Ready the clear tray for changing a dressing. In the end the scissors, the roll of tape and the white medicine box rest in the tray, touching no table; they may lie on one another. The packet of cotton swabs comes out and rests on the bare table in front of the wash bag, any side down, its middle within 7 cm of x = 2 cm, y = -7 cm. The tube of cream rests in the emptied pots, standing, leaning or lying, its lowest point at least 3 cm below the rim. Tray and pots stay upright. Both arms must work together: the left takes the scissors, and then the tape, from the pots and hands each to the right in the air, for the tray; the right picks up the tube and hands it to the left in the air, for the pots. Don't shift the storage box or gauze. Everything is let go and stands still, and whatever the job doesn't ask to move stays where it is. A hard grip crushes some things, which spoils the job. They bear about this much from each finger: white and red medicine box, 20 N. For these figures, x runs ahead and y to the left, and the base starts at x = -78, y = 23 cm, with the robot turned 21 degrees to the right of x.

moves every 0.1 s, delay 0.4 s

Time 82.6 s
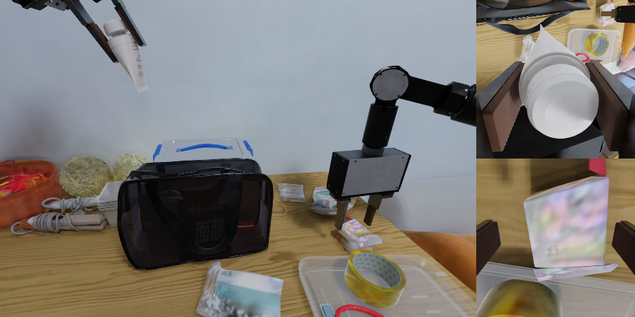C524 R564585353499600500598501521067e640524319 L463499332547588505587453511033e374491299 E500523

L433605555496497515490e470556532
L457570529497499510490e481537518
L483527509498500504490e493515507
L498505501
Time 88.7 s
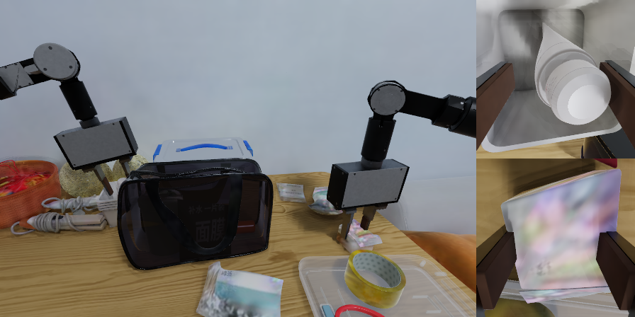C524 R566592352500600499598500521040e641526320 L426577376519598504595480523049e350530323 E500523

R500475500 L500468499
R500468500 L499459498
R500468493 L499456495
R502470486 L498457492
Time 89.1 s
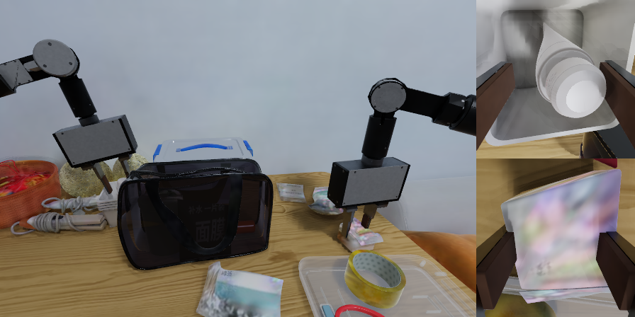C524 R566590352500600499598500520040e641525319 L425575376519598504595481523049e351529323 E500523

R503470484 L497457492
R503470483 L497456492
R501483491 L499475496
R500496498 L501494499
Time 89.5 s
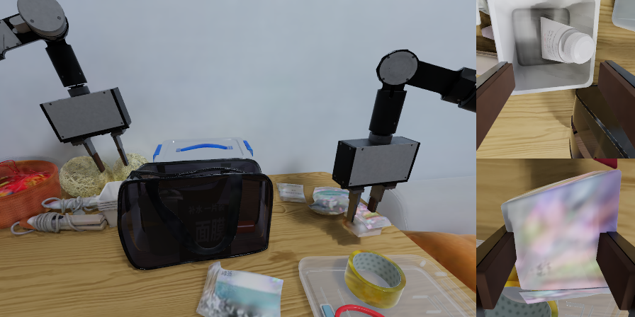C524 R566577350500600499598500521040e640520317 L425558374519598504595481523049e356521321 E500523

hold
hold
R504502496501501500500e506500498
R514508485501505500500e520501492
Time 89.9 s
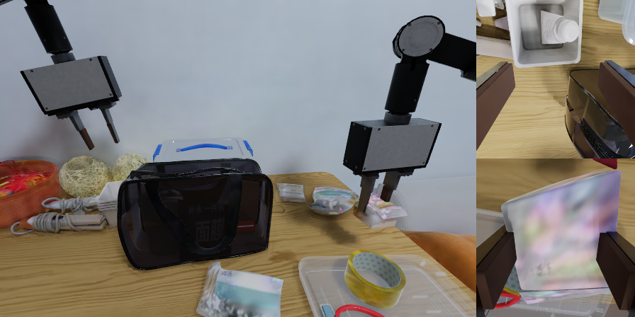C524 R567568345500600499598500521040e641515313 L424545372519598504595480523049e360514318 E500523

R525515471502509500500e535502485
R532521461502511500500e544503479
R534524457501511500500e544504476
R530523460501509500500e538505478
R519515474500506500500e524504485
